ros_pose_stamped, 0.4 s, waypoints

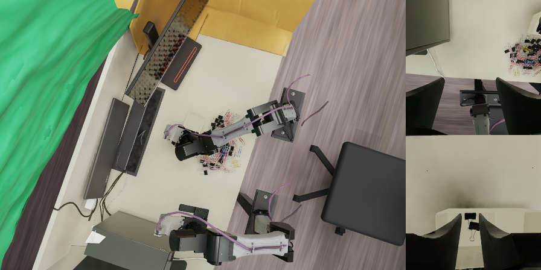R 412 -11 28, 67 -15 -73, -11 -99 9, 28. L 282 279 310, 46 1 -89, 2 -100 0, 87. Camera 308 46 1461, 1 -6 -100, -96 -27 0
right_pose: {position: {x: 0.4121, y: -0.0109, z: 0.0283}, orientation: {x: 0.929, y: -0.037, z: 0.363, w: 0.064}}
right_gripper: {position: 0.0285}
left_pose: {position: {x: 0.2820, y: 0.2789, z: 0.3103}, orientation: {x: -0.972, y: -0.011, z: -0.234, w: 0.004}}
left_gripper: {position: 0.0870}

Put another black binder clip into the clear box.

right_pose: {position: {x: 0.4104, y: -0.0142, z: 0.0802}, orientation: {x: 0.919, y: -0.044, z: 0.391, w: 0.037}}
right_gripper: {position: 0.0278}
left_pose: {position: {x: 0.2822, y: 0.2789, z: 0.3105}, orientation: {x: -0.972, y: -0.011, z: -0.235, w: 0.005}}
